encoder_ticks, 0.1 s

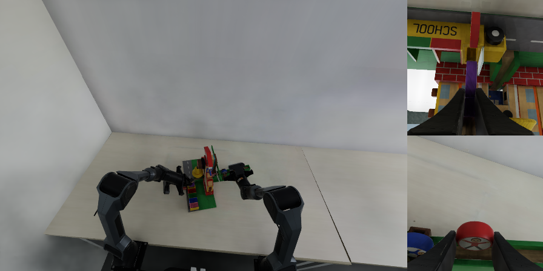R joints 20 113 -42 12 -37 -16, 441 -165 89, 85 17 -50, 28 -95 16, 33. L joints -16 109 -51 -77 34 -63, 329 82 77, 19 -68 -70, 96 28 -1, 9. Camera -93 -7 906, 69 4 -72, 10 -99 3
2279,3333,1574,2182,1622,1861,33,1864,3284,1473,1173,2437,1334,9

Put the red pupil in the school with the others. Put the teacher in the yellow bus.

2279,3333,1574,2184,1622,1861,0,1864,3284,1473,1173,2437,1334,0
